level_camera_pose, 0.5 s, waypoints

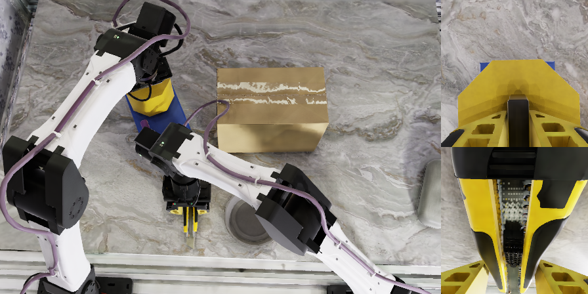R -90 911 190, 0 94 -33, 100 1 0, 35. L -186 784 460, -19 90 40, 92 2 38, 14. Camera 935, -2 94 35, 100 2 0
R477728297500594467600501500035 L454696365481590540592502538014

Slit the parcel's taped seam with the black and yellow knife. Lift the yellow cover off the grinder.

R476700298486599497599514497000 L442680356483588545593498538000
